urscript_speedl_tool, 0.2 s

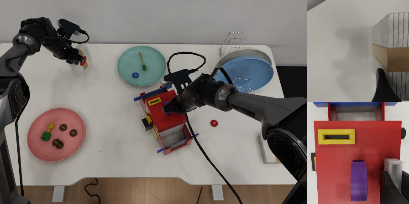R 102 713 338, -9 97 24, 93 0 38, 15. L -274 724 530, 14 96 24, 89 -1 -46, 28. Camera 854, 2 90 44, 100 -2 0

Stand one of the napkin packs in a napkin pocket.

speedl(in_tool([-0.002, -0.001, 0.000, 0.00, 0.00, 0.00]), a=5) # right
rq_move(255) # right
speedl(in_tool([0.002, -0.002, 0.006, 0.00, 0.00, 0.00]), a=5) # left
rq_move(198) # left
